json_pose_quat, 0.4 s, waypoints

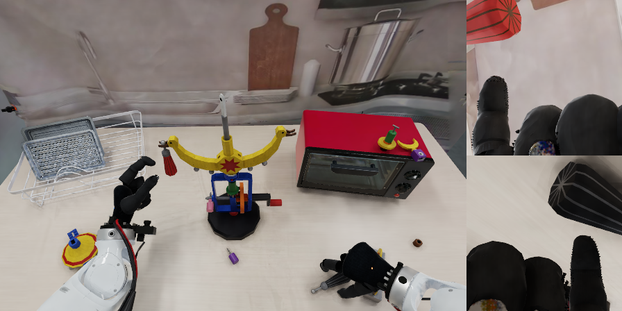R 308 -242 25, -15 40 -91, -94 -35 0, 42, tips -15 -128 196, -8 -186 194, -4 -127 90, 6 -125 86, 10 -127 69. L 481 188 244, 29 -82 50, 95 33 -1, 33, tips -30 137 190, -23 174 183, -11 134 94, -1 132 80, 10 126 67. Camera 95 -10 697, 69 2 -72, 0 -100 -3
{"right": {"position": [0.308, -0.242, 0.025], "rotation": [0.123, -0.800, 0.559, 0.180], "gripper": 0.042, "thumb": [-0.015, -0.128, 0.196], "index": [-0.008, -0.186, 0.194], "middle": [-0.004, -0.127, 0.090], "ring": [0.006, -0.125, 0.086], "little": [0.010, -0.127, 0.069]}, "left": {"position": [0.481, 0.188, 0.244], "rotation": [0.703, 0.288, 0.411, -0.504], "gripper": 0.033, "thumb": [-0.030, 0.137, 0.190], "index": [-0.023, 0.174, 0.183], "middle": [-0.011, 0.134, 0.094], "ring": [-0.001, 0.132, 0.080], "little": [0.010, 0.126, 0.067]}}

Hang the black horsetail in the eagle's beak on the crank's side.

{"right": {"position": [0.307, -0.240, 0.015], "rotation": [0.126, -0.802, 0.556, 0.181], "gripper": 0.041}, "left": {"rotation": [0.706, 0.288, 0.412, -0.500], "gripper": 0.035, "ring": [-0.001, 0.132, 0.079]}}
